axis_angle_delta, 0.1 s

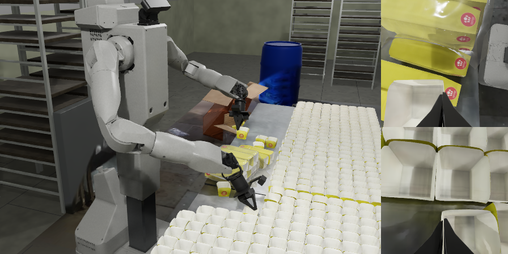R 714 -168 44, 58 3 -82, 18 -98 9, 1. L 424 313 175, 17 -55 -81, -98 -20 -7, 0. Base. Camera 1168 -1453 880, -47 81 -34, 86 51 0

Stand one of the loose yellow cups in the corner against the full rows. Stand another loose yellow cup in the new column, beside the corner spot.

right position: 0.1 -0.1 -0.1; gripper: 0.0
left position: 0.4 -1.5 -0.3; rotation: 0.66 0.65 0.37 1.3; gripper: 0.0
base: 0.0 0.0 0.0
